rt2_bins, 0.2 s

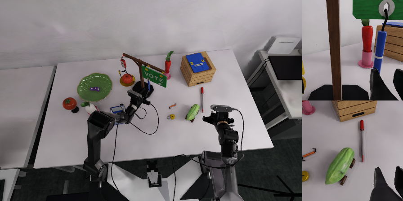R 205 -338 209, 75 -14 -65, -18 -98 0, 20. L 436 14 128, 82 -57 -3, -57 -82 0, 23. Camera -148 1 1034, 49 -1 -87, -7 -100 -3

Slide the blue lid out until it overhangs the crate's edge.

0 128 128 128 128 128 128 205 124 131 128 129 130 128 194
